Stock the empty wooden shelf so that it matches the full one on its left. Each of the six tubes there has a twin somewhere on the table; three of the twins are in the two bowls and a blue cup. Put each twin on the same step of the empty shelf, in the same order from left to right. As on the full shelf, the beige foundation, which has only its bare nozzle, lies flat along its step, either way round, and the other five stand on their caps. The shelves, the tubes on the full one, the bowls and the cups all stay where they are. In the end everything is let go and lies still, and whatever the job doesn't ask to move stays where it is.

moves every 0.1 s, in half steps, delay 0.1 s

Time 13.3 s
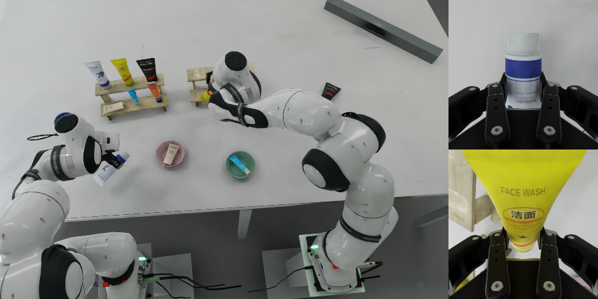C563 R484754441476590535540543419037e571666329 L391769371506600508577500436039e401657256

R506476568525480461490
R506474568525480459490
R506474568523480459490
R504472568523480457490
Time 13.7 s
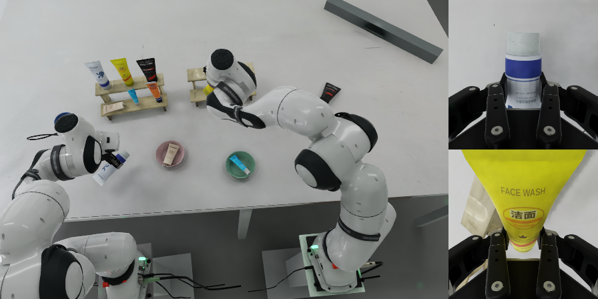C563 R487750450490588546557543430037e567668331 L391769371506600508577501436039e401657256

R504474568523480457490
R504474566521480458490
R504476564519480458490
R505478562517480458490
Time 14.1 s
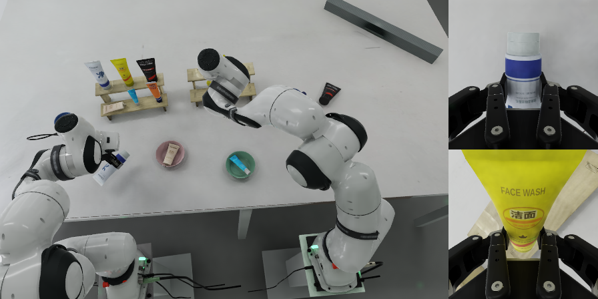C563 R489746459504583556571537440037e563672333 L391769371506600508577501436039e401657256

R504478558515482459490
R504478556513484459490
R503480552513484461490
R501480553512484463490
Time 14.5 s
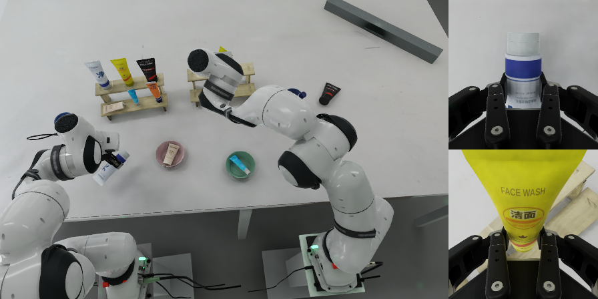C563 R492742466515576563581526448037e559677335 L391769371506600508577500436039e401657256

R503482548510486466490
R502482546510488466490
R502484544508488468490
R501486540508490468490
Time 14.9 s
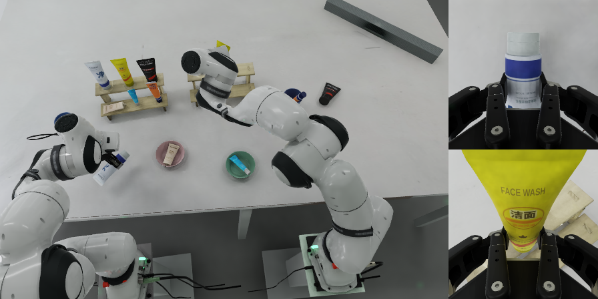C563 R493739472523569568588515454037e555681337 L391769371506600508577500436039e401657256

R501496536507490470490
R500506535507492472490
R499524529504492477490
R498536523503494483490
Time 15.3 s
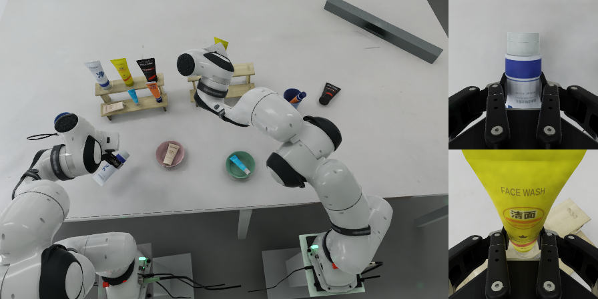C563 R494739476529564572590506458037e552685339 L391769371506600508577500436039e401657256

R497530517502496487490
R494528513501496492490
R494522511501496494490
R494520509501496496490
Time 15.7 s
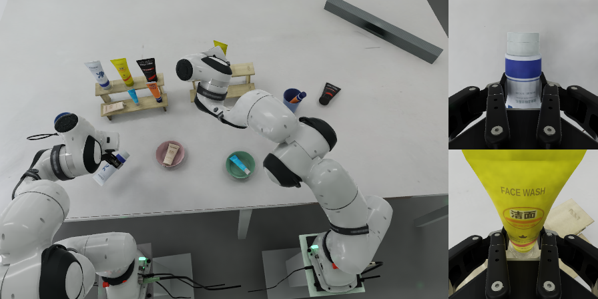C563 R495744477532562572591502458037e551688340 L391769371506600508577500436039e401657256

R494514509
R494516509
R494518509
R494520509
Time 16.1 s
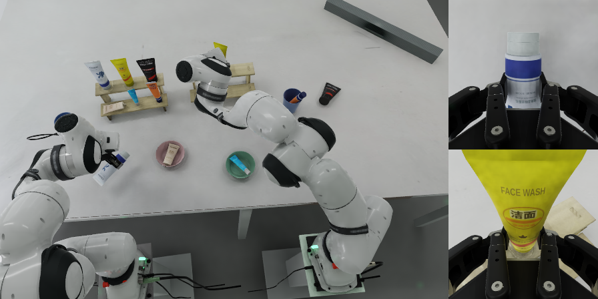C563 R495746477532562572591501458037e550689341 L391769371506600507577500436039e401657256

R492520510
R491520508
R491516508
R493512507
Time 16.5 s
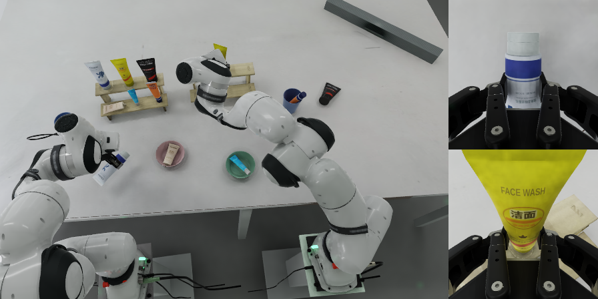C563 R495748478533562572591500459037e550690341 L391769371506600507577500436039e401657256

R493508507
R493508507
R493508507
R493508507
R495508507
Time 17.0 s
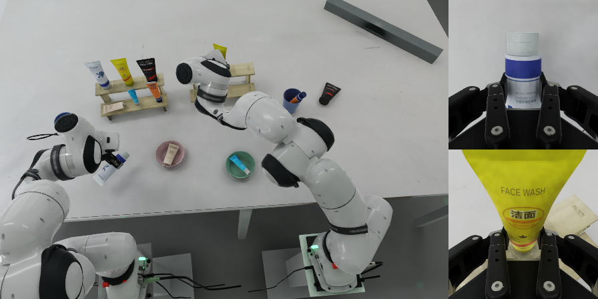C563 R495748478532561572591500459037e550690341 L391769371506600507577500436039e401657256

R497508505
R498508502
R498508500
R498508500
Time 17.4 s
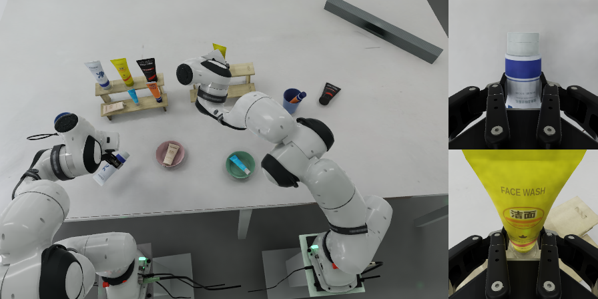C563 R494748479532561573592500460037e550690341 L391769371506600507577500436039e401657256

R500508498
R500508498
R500508498
R500508498
R500508498
R500508498
R500508498
R500508498498500500540 L506496509502504500490
R500508498498500500540 L511492518507510503490
R499506496498500500540 L525482536513520506490
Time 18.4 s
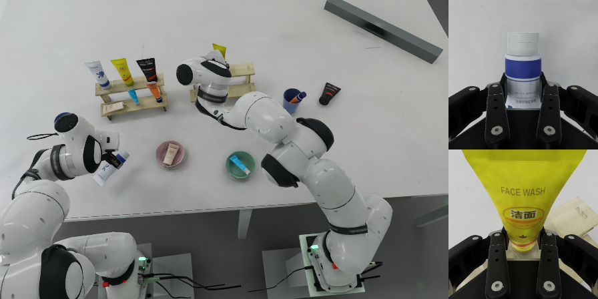C563 R494748479531560573592501460041e550691341 L391769371506600508577500436039e401657256

R497498492500500500540 L538474552520530509490
R496480487500500502530 L546468565525540514490
R495466483500500502519 L552464572530544517490
R494460477500500500507 L550462576530546521490
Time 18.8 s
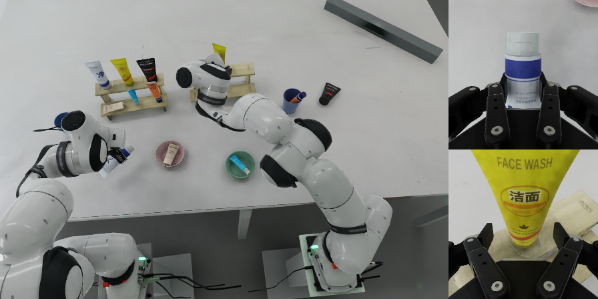C563 R493752478532561573592500460083e549692341 L396764378503599516569510428039e401657256

R495456472 L549462577529548523490
R496452466 L549464579529548523490
R499450460 L549464580527548526490
R501444449 L549466580527546528490
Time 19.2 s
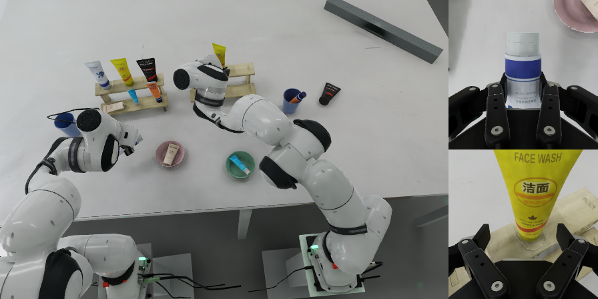C563 R490751476530561574592501461087e548691340 L404758389497595531551528418038e401657257

R501442439 L549466580525546528490
R525440426492504501500 L551466580526546530490
R552440415485504507500 L550466582524544532490
R557450431487504506500 L530476562518534523490
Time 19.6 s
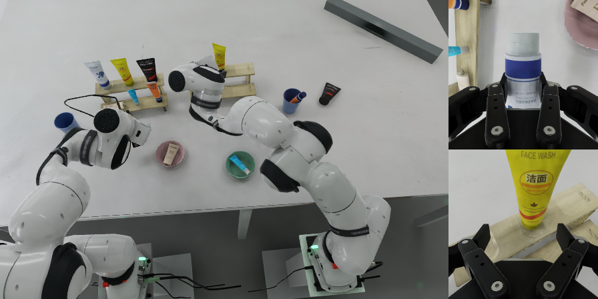C563 R487747470530562573592502461087e549687336 L413753400492589544528544415038e402656262

R579466445481504509491 L522480555516528521490
R592484457476504513491 L516482552514526522490
R602498467472502515491 L520478555516528523490
R579496475476498513500 L514482544513520518490
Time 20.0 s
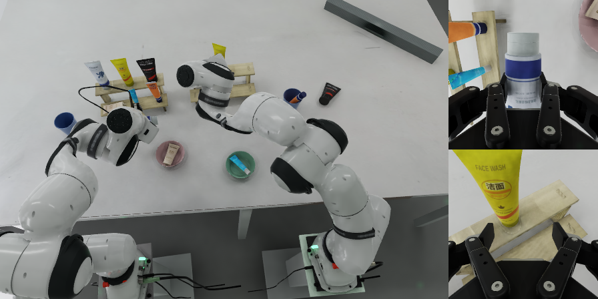C563 R497744465530568567590503457078e555678333 L418750407490585552512553416038e405655266

R579494477476496513500 L518482545513520518490
R580494473474496515500 L521482547514520520490
R588496472473496517500 L526478552516522523490
R569490475478494512500 L520484543513518516490
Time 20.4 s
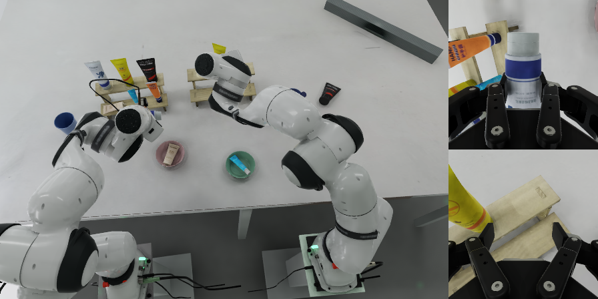C563 R509747465527576559589504455078e562673333 L422747413487580558498558419038e408655270

R573488475478494514500 L522484545513518516490
R574492470476494514500 L523482547514518520490
R584494470473494517500 L526480552516520521490
R566488474480494514500 L522484541511516516490
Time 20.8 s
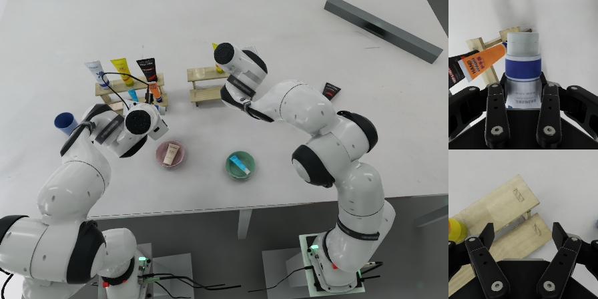C563 R521749464522583550589504454078e568669333 L426745418484575564485562423038e411655274

R569486475480494514500 L522484543511516516490
R570490473478494514500 L525484546512518520490
R579494473475494517500 L530482552514520524490
R563488476480494514500 L524488540511516516490
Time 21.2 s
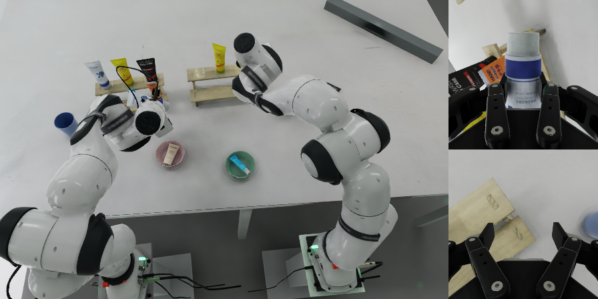C563 R533751464517589542588505452078e574667333 L429743424481570569473564428038e415655278

R567488476480494514500 L524488542509518519490
R568488469478494514500 L524488544510518521490
R579492467472494515500 L529486550513520524490
R561486468478494512500 L523490538509516519490
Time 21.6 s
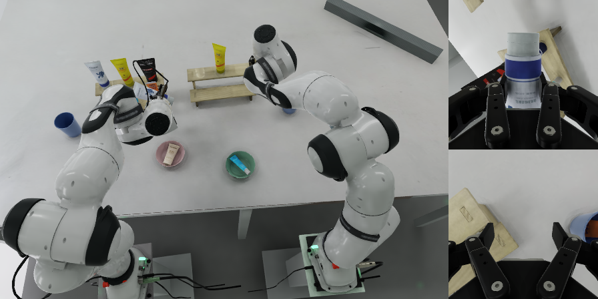C563 R544754464512594533587506451078e578666335 L434741430480563575461565435038e417656282

R564484470478494512500 L522490541508514519490
R564486470476494514500 L520490543508514523490
R574488468473494517500 L525490548511516526490
R557482475480494514500 L521496539508512521490
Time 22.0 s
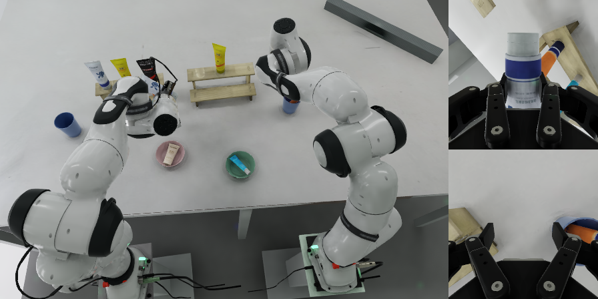C563 R556756462507597523586505449078e582666336 L438738436479557580450563441038e418656287

R557480479480494514500 L524496540508512521490
R557482479479494516500 L524498544507514525490
R565484480475494517500 L527498548509516527490
R549482489480494514500 L523502538506512519490
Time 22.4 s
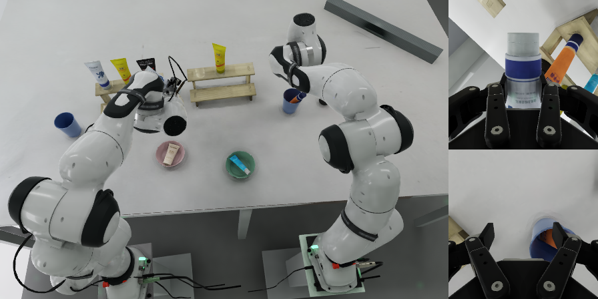C563 R568758460502599513584505447078e586666338 L441736441476549584439559448038e414656294

R552486495481494516500 L526506540503512518490
R554492496477492516500 L526506544504514522490
R565496498475492519500 L531508547505516528490
R547492504481492516500 L529514535502514522490
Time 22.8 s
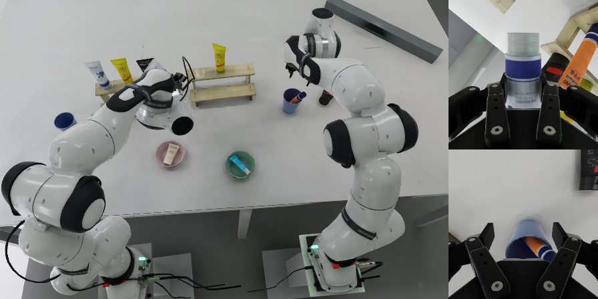C563 R579759458497600502583504445078e590667341 L444734447474541587431556453038e405656302

R552492505481494516500 L535518536500514524490
R553492502479494516500 L536518540501516528490
R561492499477492518500 L538514544502516534490
R574492503475492521500 L543514549503516536490
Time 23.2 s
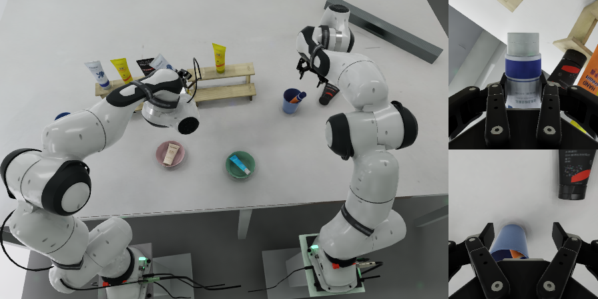C563 R590762458492599491582502443078e594672347 L448734452473535590425550458038e397659313

R578492504475494521500 L544514551505514540490
R564490507479494518500 L541514545504512536490
R561492509479494518500 L543514549505512538490
R560494507479492520500 L546510553505512540490
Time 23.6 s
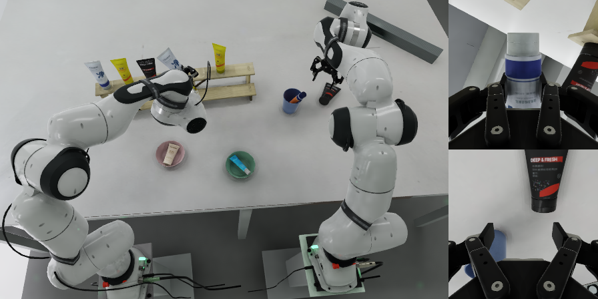C563 R604764457486597479581499441078e600679355 L452734458472527592416540463038e395664322

R554504508481492520500 L547506557506512544490
R550514509485492519500 L549506558508512543490
R530520511491492516500 L549506556508510541490
R510520510494492513500 L547506555508508541490
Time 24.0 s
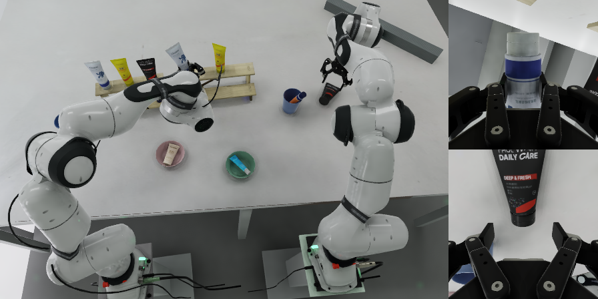C563 R615769456481593469580497441078e606690363 L457733465472518594409527467038e396670331

R493510507498490513500 L544504551507506539490
R484498503500490512500 L543502547507506537490
R482482501500490512500 L540510543506506535490
R484472501502492512500 L538518540506506533490
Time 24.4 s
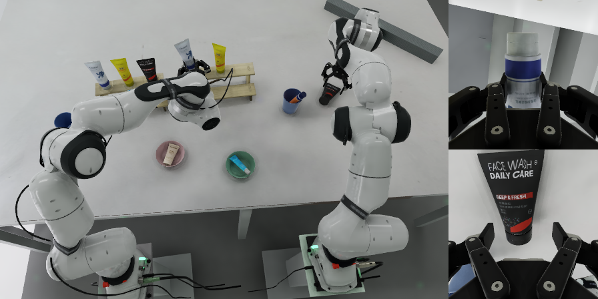C563 R617776457480592467581496441078e608696367 L462734472471510595406515470038e399676338

R486468501502492512500 L530532531505504528490
R486468501502492512500 L526538522502504522490
R486468499502492512500 L521530514501504518490
R487470498502492512500 L518522511503504516490
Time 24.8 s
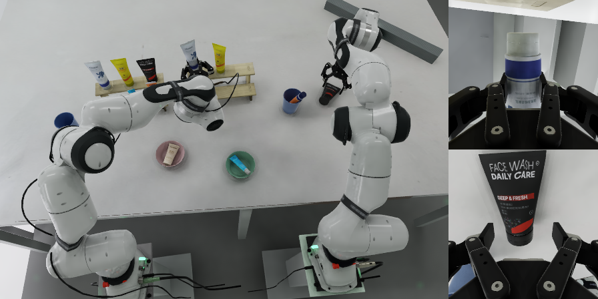C563 R617775458480592467581496441078e608697367 L464740475471507595405508470038e401681343

R489474498501494508500 L516514509503504514490
R493480497501496506500 L516512507503504514490
R495488497 L515512505502504512490
R497494496 L515512505502504512490
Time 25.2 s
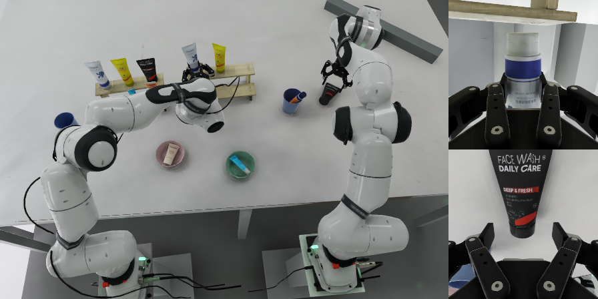C563 R616772458477592467583500444078e608697367 L464743476471507595405506470038e402683345

R499498496 L515512505504504511490
L515510505504504509490
L515510505504504509490
L515504505503504508490
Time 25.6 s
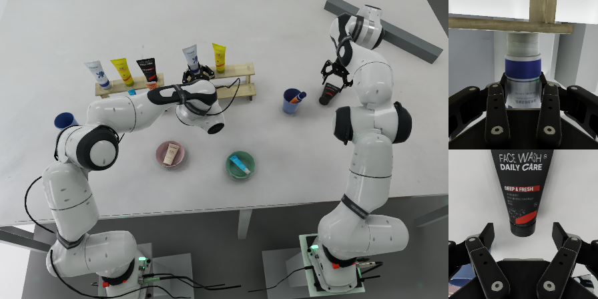C563 R615772458477592467583501444078e609697367 L464746476470506595405505470038e402684346

L515504503503504508490
L515504503501504508490
L515504503501504508490
R499502496 L515504503501504508490
L515504503501504508490
L515504503501504508490
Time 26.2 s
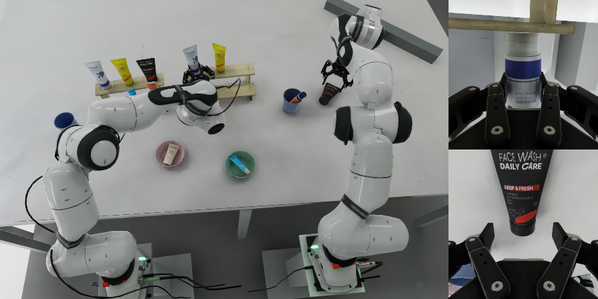C563 R615772458477592467583501444078e609697366 L465746476471505595405505470038e403685346

L511504502501502506490
L507504503
L502504502
L500504500
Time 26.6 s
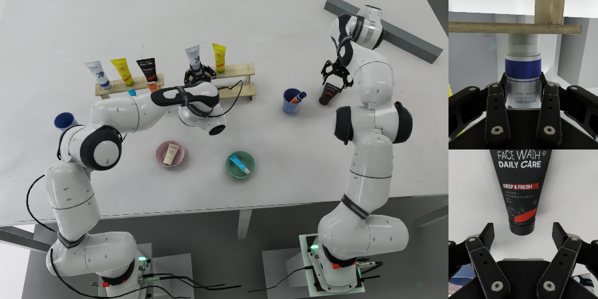C563 R615772457477591467583501444078e609696366 L466746476472503596404502471038e404685346

L498504500
L498504500
L498504500
L498504500
L498504500
L498504500
L498504500
L498504500
L498504500
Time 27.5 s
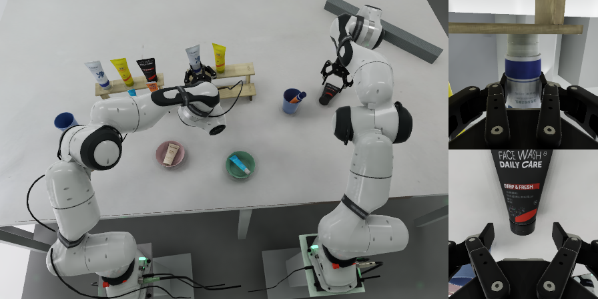C563 R615772457477591467583501444078e608696366 L466746477472503596404502472038e404685346

L498504500
L498504498
R500516500 L498504498498500498540
R498530498 L498504498498500498540
R497544496 L499504496498500498540
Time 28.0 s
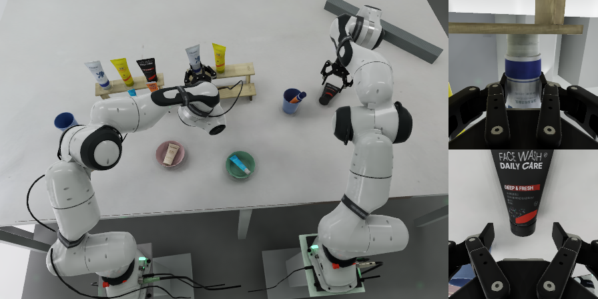C563 R615773458477592467583501444078e608696366 L466746477472503596404502471043e404686346

R495552495 L501500492500500500537
R497550492 L503488485502500500524
R497546492 L504480479502500500512
R499536494 L507478470
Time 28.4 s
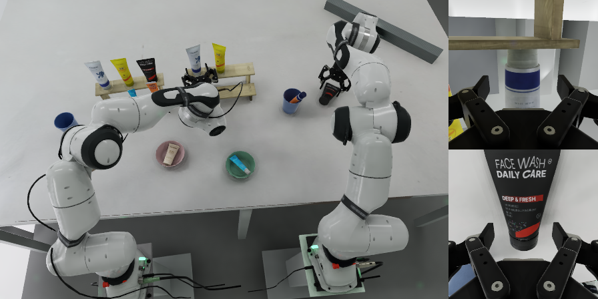C563 R614780457477592467582500443078e607696366 L466749476472505596404502471084e404687347

R499530496 L509478460
R500522498 L509478450
R500516500 L508474442
R500510500 L507472428
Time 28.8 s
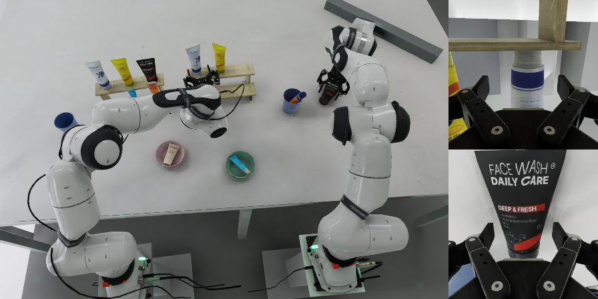C563 R614785456477592467582500443078e607696366 L469750474473506596404502473084e404686347

R500506502 L505468414
L497466397498498500500
L491466382494500501500
L480464382492500501500
